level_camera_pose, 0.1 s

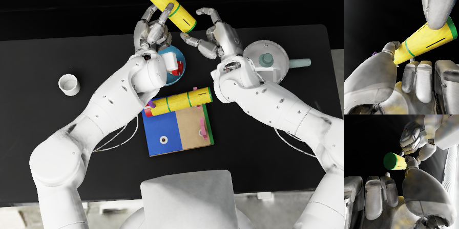R 58 999 531, -76 41 50, -55 1 -84, 70, tips -65 -51 201, -62 -133 200, -30 -76 98, -10 -80 92, 9 -86 81. L -13 963 575, 66 -30 69, -28 75 59, 45, tips -49 70 195, -50 126 196, -25 80 96, -5 82 91, 13 87 82. Camera 1283, 0 96 26, 100 0 0
R514750383424541550445501416070t500500500i500500500m500500500r500500500l500500500 L497741394566470569472575559045t500500500i500500500m500500500r500500500l500500500

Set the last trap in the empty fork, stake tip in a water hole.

R513750384423541550446501416072i500501500 L497741394566470569472576559037
